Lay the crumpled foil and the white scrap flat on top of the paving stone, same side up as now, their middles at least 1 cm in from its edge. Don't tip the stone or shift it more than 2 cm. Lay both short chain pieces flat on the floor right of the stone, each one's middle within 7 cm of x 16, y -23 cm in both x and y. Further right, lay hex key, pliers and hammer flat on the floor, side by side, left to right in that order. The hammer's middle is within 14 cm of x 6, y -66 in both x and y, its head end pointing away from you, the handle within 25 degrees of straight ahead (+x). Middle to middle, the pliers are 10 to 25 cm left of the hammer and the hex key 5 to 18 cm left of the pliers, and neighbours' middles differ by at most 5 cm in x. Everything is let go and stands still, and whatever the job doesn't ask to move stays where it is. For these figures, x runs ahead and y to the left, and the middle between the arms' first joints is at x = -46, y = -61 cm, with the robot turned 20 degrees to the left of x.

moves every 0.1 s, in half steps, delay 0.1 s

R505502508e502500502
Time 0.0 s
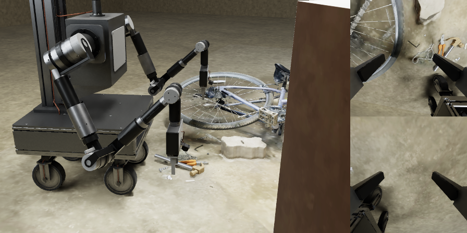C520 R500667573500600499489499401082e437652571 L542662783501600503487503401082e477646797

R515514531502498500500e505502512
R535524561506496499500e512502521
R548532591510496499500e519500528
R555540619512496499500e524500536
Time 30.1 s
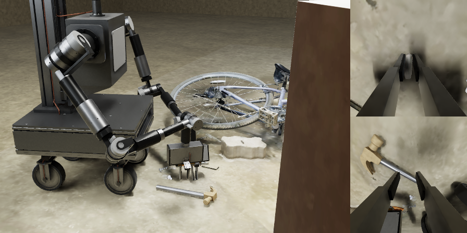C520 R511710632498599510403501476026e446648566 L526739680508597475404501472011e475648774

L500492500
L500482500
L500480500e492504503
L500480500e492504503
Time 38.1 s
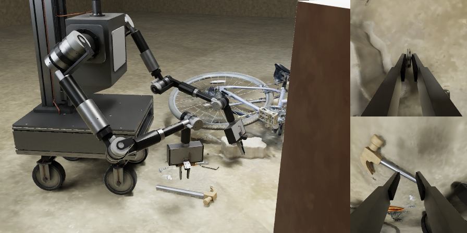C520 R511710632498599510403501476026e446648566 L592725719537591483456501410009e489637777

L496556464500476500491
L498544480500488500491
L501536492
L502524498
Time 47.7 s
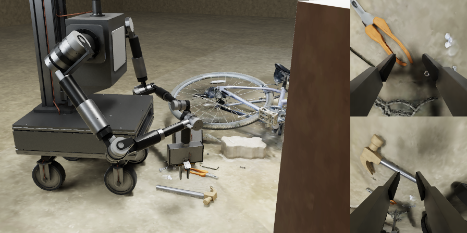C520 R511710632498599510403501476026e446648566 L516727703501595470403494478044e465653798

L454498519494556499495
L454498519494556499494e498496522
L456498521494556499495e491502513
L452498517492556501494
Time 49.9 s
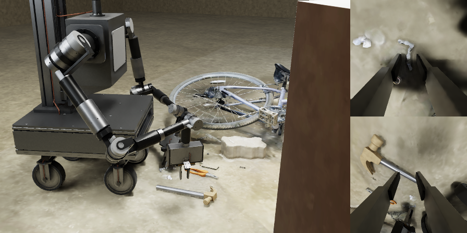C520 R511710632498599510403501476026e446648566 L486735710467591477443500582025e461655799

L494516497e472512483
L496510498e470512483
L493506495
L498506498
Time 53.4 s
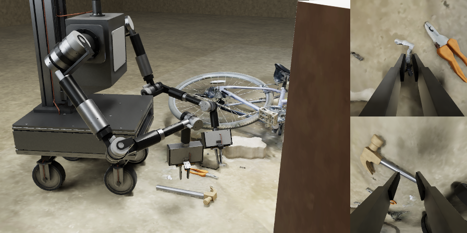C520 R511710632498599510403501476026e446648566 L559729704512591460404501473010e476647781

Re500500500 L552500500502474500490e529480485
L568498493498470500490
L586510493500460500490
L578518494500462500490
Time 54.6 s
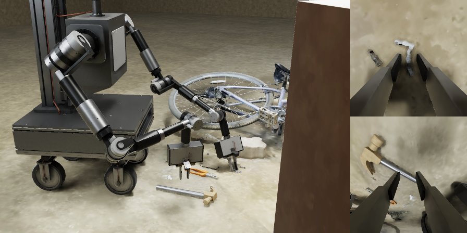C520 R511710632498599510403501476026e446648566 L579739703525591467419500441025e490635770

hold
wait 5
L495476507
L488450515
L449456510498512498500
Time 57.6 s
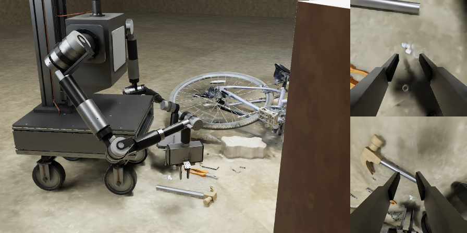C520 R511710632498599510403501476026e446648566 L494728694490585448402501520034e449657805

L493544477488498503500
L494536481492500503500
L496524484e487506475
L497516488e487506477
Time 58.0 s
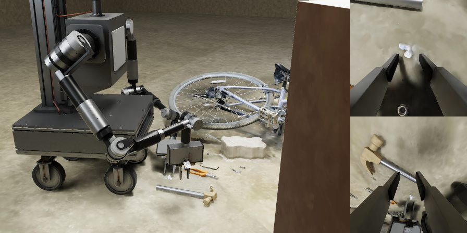C520 R511710632498599510403501476026e446648566 L493736690489581442402501519034e447658803

L497510488
L499510492
L499508494
L500504496500500500475
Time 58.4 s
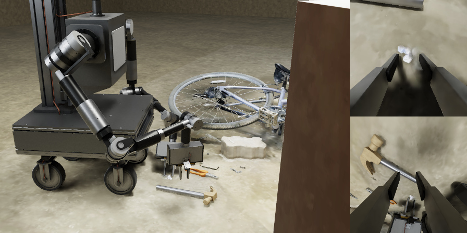C520 R511710632498599510403501476026e446648566 L492738688489581442402500519034e446659800

L500502498500500500475
L500500500500500500492
hold
hold
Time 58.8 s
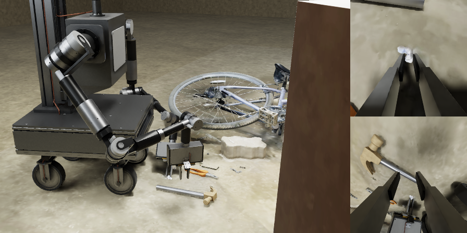C520 R511710632498599510403501476026e446648566 L492738687489580442402501519013e446659799

hold
L500492500
L498486500
L500482500
L500480500
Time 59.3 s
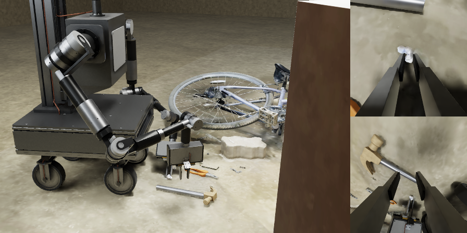C520 R511710632498599510403501476026e446648566 L493736687489580442402501519012e446659799

L500488500
hold
hold
hold
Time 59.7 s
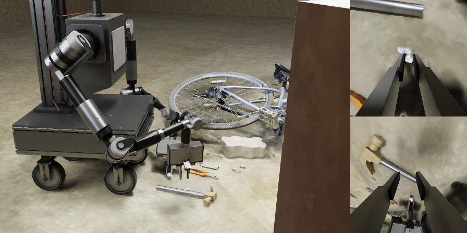C520 R511710632498599510403501476026e446648566 L493734687490580441402501519012e446659800

L506478503
L513454509500498500500
L547454529500476500500
L582464548500456500500
L595470560500452498500
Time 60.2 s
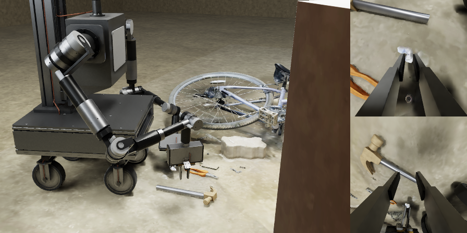C520 R511710632498599510403501476026e446648566 L500726691496581441400500507012e445659802

L600474566500450500500
L601476563500450500500
L606474565500448500500
L601474563500448500500
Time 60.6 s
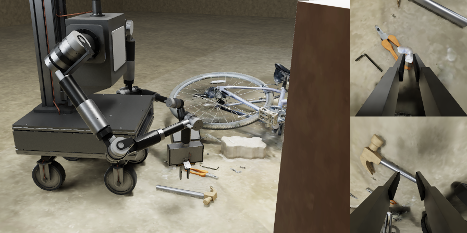C520 R511710632498599510403501476026e446648566 L522721706519581444405501469012e439660803

L603474563500450500500
L603474563498450500500
L606472565500448498500
L601472561500450500500
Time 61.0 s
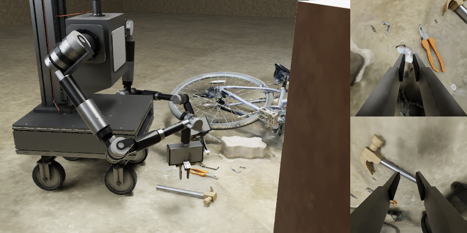C520 R511710632498599510403501476026e446648566 L544716720539581456424501435012e437661796

L603472561498450500500
L608478565500448498500
Re500500500 L562490536500470500500e530494481
Re500500500 L516494502498494500500e523496524
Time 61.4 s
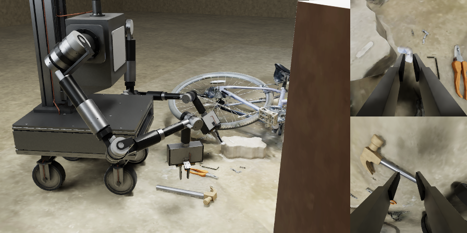C520 R511710632498599510403501476026e446648566 L564711733552581473452501412012e442660785

L547494529500478500500
Re500500500 L545496529500478500500e530494497
L562494536500470498500
Re500500500 L546498531502478500500e534492496
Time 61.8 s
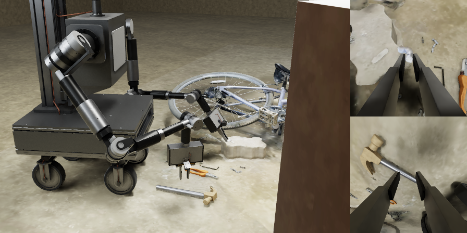C520 R511710632498599510403501476026e446648566 L573711738556581480466500406012e448659785

L562496536500472500500
Re500500500 L549496529500478498500e538488498
Re500500500 L517498504500494500500e525494523
L539500524500480500500
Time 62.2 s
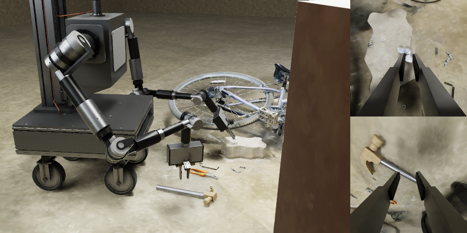C520 R511710632498599510403501476026e446648566 L583710744559580490482500402012e456656783

Re500500500 L537504526500480500500e534488496
L552500531500476500500
L547516529502478500500
L528530517500488500500
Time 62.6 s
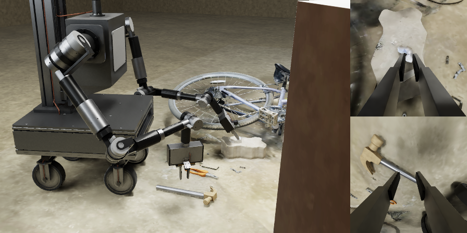C520 R511710632498599510403501476026e446648566 L591712751559581500499501400011e463654783

L511526505
L502516500e507498513
L500508500500500500516e506498515
L500502504502502500516
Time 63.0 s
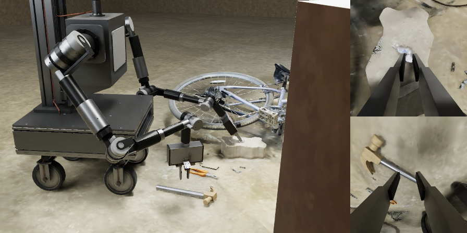C520 R511710632498599510403501476026e446648566 L594716751559581502502500400017e466652782

hold
hold
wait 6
L488482499
L478462498
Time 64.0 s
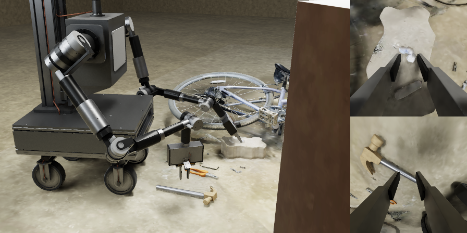C520 R511710632498599510403501476026e446648566 L593716752559581502502501400027e465653783

L454458503
L434460507
L411470510
L395484513
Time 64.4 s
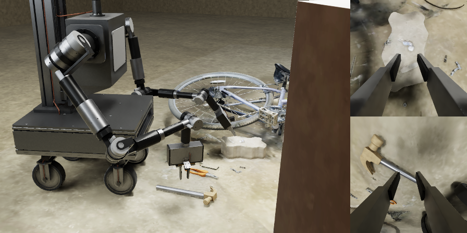C520 R511710632498599510403501476026e446648566 L583706752559581501502500400027e456656785

L391490516
L401488515e415516529
L425492512e436510525
L447496508
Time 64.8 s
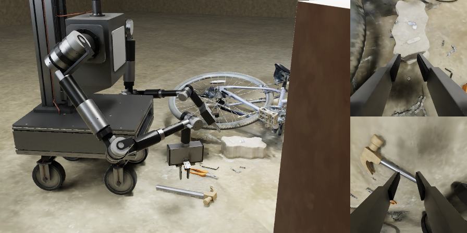C520 R511710632498599510403501476026e446648566 L562703756559581501502500400027e439661790

L472502503
L490502501
hold
hold
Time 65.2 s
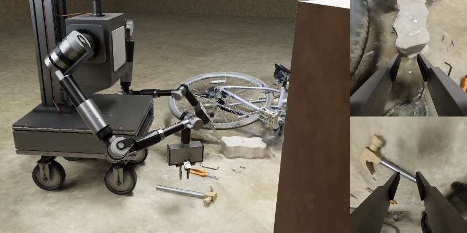C520 R511710632498599510403501476026e446648566 L557703756559581501502500400027e433661791

hold
hold
hold
hold
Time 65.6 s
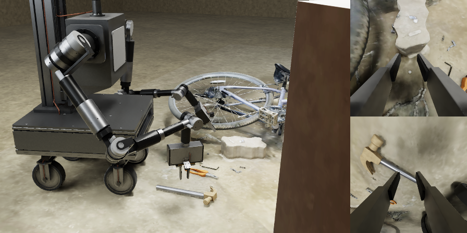C520 R511710632498599510403501476026e446648566 L557703756559581501502500400027e433661791

hold
hold
hold
hold
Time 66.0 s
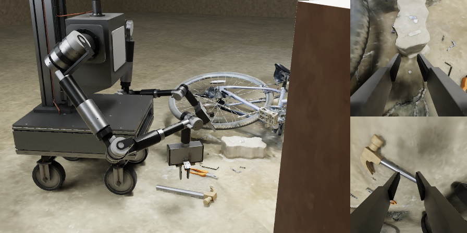C520 R511710632498599510403501476026e446648566 L557703756559581501502500400027e433661791

hold
hold
hold
hold
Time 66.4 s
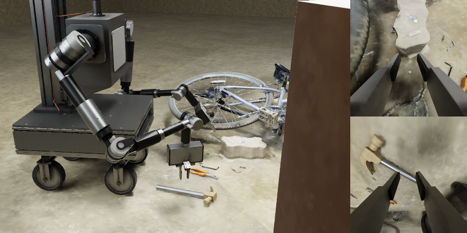C520 R511710632498599510403501476026e446648566 L557703756559581501502500400027e433661791

done
